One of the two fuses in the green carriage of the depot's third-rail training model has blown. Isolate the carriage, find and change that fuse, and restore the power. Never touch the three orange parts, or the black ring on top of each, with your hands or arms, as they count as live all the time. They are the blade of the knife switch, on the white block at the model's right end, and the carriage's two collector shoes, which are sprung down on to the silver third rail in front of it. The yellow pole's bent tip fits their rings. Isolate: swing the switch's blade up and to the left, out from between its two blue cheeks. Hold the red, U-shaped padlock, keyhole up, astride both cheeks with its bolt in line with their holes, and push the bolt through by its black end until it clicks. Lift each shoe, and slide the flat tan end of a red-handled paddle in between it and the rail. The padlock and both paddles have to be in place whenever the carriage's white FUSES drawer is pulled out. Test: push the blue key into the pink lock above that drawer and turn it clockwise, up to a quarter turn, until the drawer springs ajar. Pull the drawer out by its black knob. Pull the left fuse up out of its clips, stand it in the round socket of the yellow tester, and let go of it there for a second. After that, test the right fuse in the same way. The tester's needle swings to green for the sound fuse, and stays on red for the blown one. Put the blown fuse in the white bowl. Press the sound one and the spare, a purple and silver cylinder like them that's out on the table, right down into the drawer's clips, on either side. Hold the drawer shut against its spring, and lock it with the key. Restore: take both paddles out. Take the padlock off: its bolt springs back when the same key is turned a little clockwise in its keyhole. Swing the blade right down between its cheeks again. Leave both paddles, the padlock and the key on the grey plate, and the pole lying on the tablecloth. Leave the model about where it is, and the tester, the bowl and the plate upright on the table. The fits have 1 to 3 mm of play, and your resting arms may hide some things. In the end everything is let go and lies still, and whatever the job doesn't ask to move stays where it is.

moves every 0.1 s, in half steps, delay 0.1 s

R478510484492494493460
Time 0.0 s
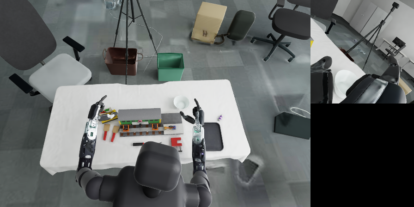C563 R562748377445504583567442547101e576773274 L442740373570519569448448568097e416754274

R453520468484486485460
R461516472486488488469
R463516471486488488485
R451522465484486485494
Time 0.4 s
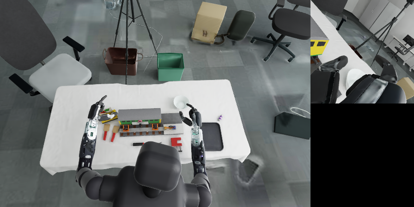C563 R555751372439516578559443557048e577774271 L442740373570519569448448568097e416754274

R461516472488488487500
R461516472486488488500
R452520466484486485500
R461516472489488488500
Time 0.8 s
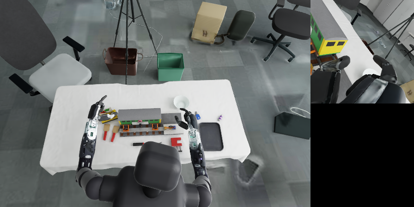C563 R546755365435531569547445569044e579774268 L442740373570519569448448568097e416754274

R464516472486488488500
R453520465481486485500
R461514472488488487500
R462514473489488488500
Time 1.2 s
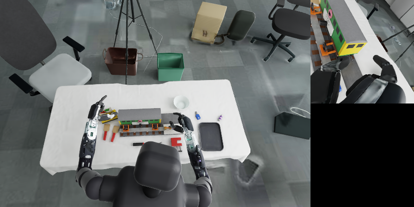C563 R537759358432545558534450579044e581774267 L442740373570519569448448568097e416754274

R460518470486488488500
R461514472487488490500
R479508486494494492500
R482504489495494494500
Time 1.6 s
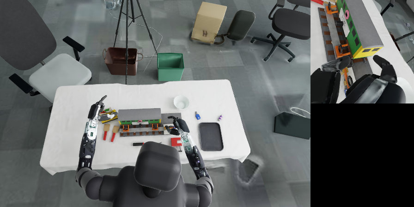C563 R530762353432555549525455586044e582773267 L442740373570519569448448568097e416754274

R479506486494494495500
R480506487495494494500
R484506489495496494500
R488502491496496495500
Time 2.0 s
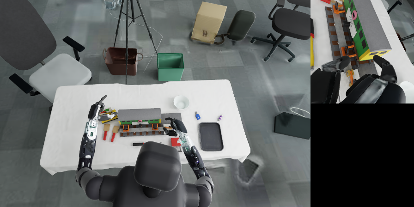C563 R526764351433560544520458588044e582773268 L442740373570519569448448568097e416754274

R488502491498496497500
R490502493498498497500
R490502493496496498500
R490502493498496497500
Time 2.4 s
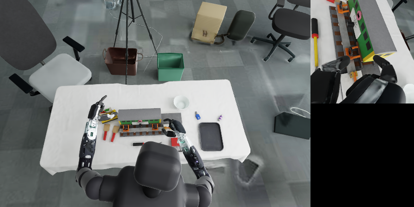C563 R524765350433562541517459590044e583772268 L442740373570519569448448568097e416754274

R494502495
R498500497
hold
hold
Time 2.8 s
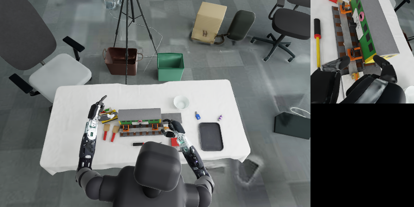C563 R523765349433563540516460590044e583772269 L442740373570519569448448568097e416754274

hold
R476514485492494493500
R454528472483488488500
R454528472486486488500
R454528472486486488500
R449534469482486486500
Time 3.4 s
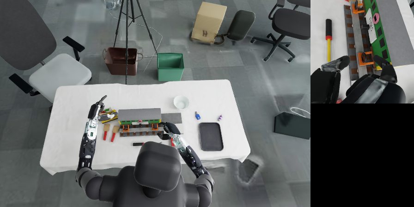C563 R514771343436573526504470595044e582772272 L442740373570519569448448568097e416754274

R452528473486488488500
R454528472486488488500
R449532469484486485500
R452530473486488488500
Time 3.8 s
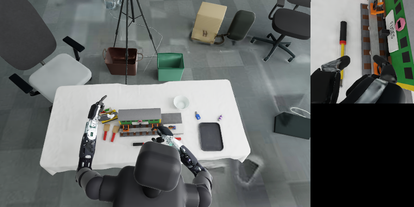C563 R506776337442580513494480598044e579771275 L442740373570519569448448568097e416754274

R452528473486488488500
R449532469484486485500
R452528473486486488500
R463530481490490493500
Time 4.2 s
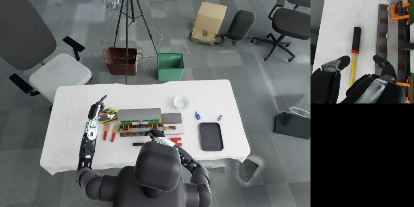C563 R494783330450586497482493598044e574770281 L442740373570519569448448568097e416754274

R469530486492494493500
R476526488492494493500e488494517
R484518492495496496500e495492516
R492518499
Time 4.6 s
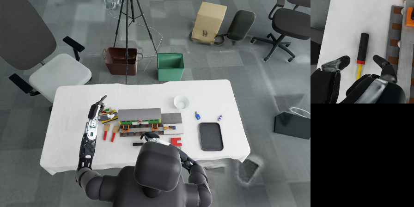C563 R489788327453588490478499597044e571770284 L442740373570519569448448568097e416754274

R493520500
R493518498
R494514499
R494514499
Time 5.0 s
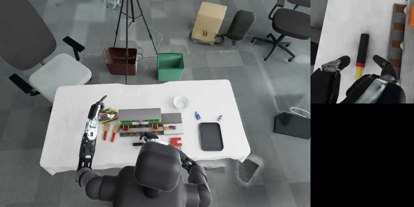C563 R488791328454588490478499597044e570770284 L442740373570519569448448568097e416754274

R494514499499498498500
R496514498
R497510500
R497506500
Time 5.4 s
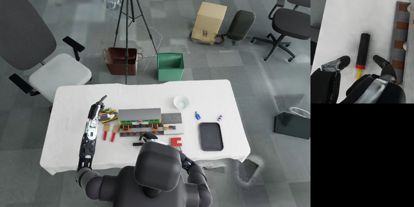C563 R488794327454588489477500597044e569771283 L442740373570519569448448568097e416754274

R497504500
hold
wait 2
R500506500
R500510500
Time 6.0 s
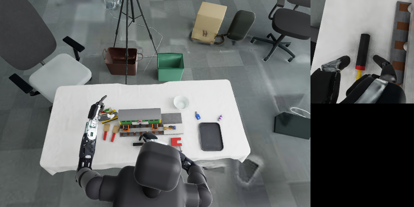C563 R487794327454588489477500597044e569771283 L442740373570519569448448568097e416754274

R500510500
R500508500
R500508500
R500510500
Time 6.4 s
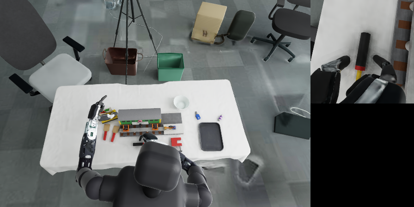C563 R487796327454588489477500597044e568771283 L442740373570519569448448568097e416754274

R500510500
R500508500
R500500500
hold
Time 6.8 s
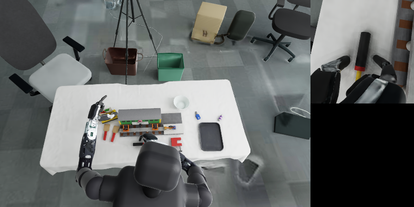C563 R487797327454588490477499597044e568772282 L442740373570519569448448568097e416754274

R500500500
hold
R505500496500500500491
R509498496500500500491
R508498497500500500463
R502498499500500500467
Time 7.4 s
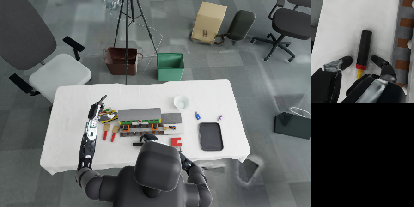C563 R488797327454588490477500597028e569772282 L442740373570519569448448568097e416754274

R500500500500500500485
R500500500500500500485
R500498500500500500485
R503476498
R508454497
R509444498
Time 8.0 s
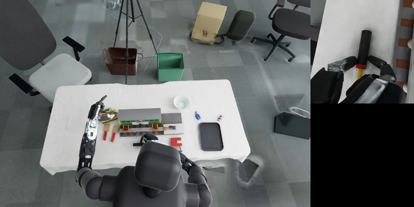C563 R489794326455588489477501597021e570771282 L442740373570519569448448568097e416754274

R510444497
R506466498
R501488502
hold
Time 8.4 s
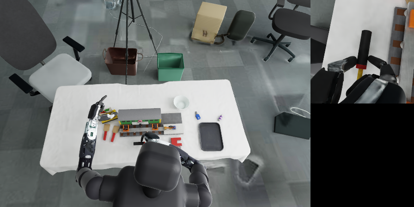C563 R490786326455588489477500597021e573769285 L442740373570519569448448568097e416754274

hold
R530490500500490500490
R559484498500480500490
R572480503500478500490
R547486502500486500490e553464510
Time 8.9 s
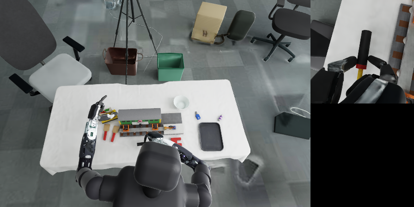C563 R500783325456588483465500594021e581765285 L442740373570519569448448568097e416754274

R548490504503486500490e554458512
R563488500503478500490
R574486502502478499490
R548490501502486499490e544458502
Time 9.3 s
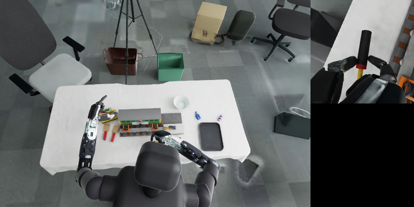C563 R512781325459588478452500588021e592758285 L442740373570519569448448568097e416754274

R548496501500486500490e544452505
R563494500502478499490
R574496504502478499490
R548496504500486500490
